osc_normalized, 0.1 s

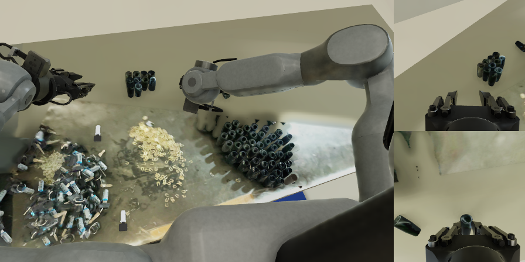R 612 -23 19, 57 -15 -81, 26 97 0, 22. L 530 310 136, 60 -41 -69, -58 -81 -3, 44. Camera 2 202 869, 44 -23 -87, -11 -97 20

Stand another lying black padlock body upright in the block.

[-0.003, 0.003, 0.030, 0.011, 0.011, 0.002, 1.00, 0.000, 0.000, 0.000, 0.000, 0.000, 0.000, 0.01]
